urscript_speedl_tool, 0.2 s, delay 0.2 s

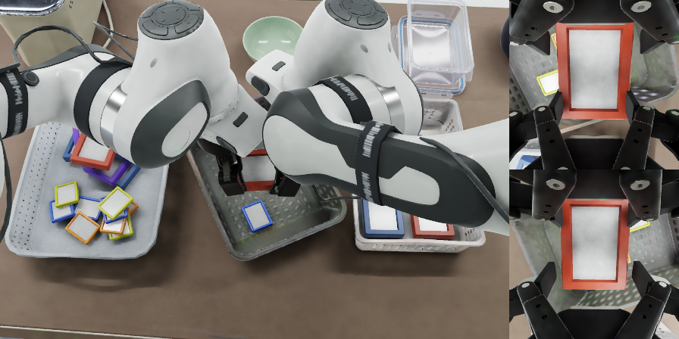R 23 724 400, -25 97 -2, -8 0 100, 88. L -32 724 397, 17 99 1, 7 0 -100, 66. Camera 858, -1 88 48, 100 1 0

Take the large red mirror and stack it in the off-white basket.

speedl(in_tool([0.000, 0.000, 0.000, 0.00, 0.00, 0.00]), a=5) # right
rq_move(0) # right
speedl(in_tool([0.000, 0.000, 0.000, 0.00, 0.00, 0.00]), a=5) # left
rq_move(108) # left
